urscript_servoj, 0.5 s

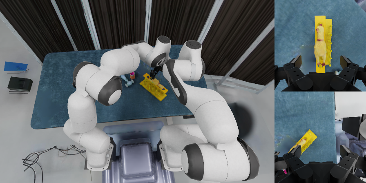R joints 0 -41 -1 -153 1 112 45, 328 -246 312, 0 2 -100, -100 1 0, 85. L joints -29 16 -13 -110 4 126 46, 464 -148 207, -1 0 -100, -71 70 1, 85. Camera -197 -6 1172, 47 0 -88, 0 -100 0
servoj([0.0051, -0.7236, -0.0094, -2.6787, 0.0117, 1.9530, 0.7924]) # right
rq_move(0) # right
servoj([-0.5058, 0.2827, -0.2213, -1.9257, 0.0723, 2.1957, 0.8068]) # left
rq_move(0) # left

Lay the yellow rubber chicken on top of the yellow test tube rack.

halt
